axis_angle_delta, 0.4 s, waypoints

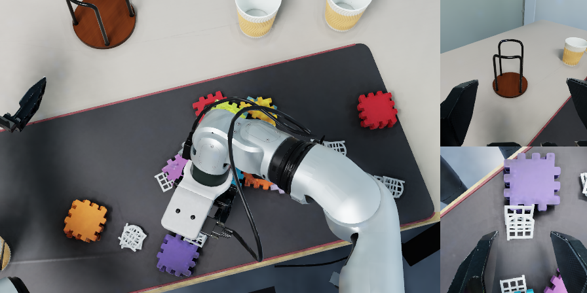R 253 -6 45, -37 24 -90, 57 82 -1, 45. L 460 193 185, 77 -62 -15, -63 -78 0, 82. Camera 58 1 929, 32 -6 -95, -19 -98 0

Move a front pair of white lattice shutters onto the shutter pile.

right position: 0.0 -0.6 -0.6; rotation: 0.58 0.77 -0.26 4.8; gripper: 4.5
left position: 0.0 0.0 0.0
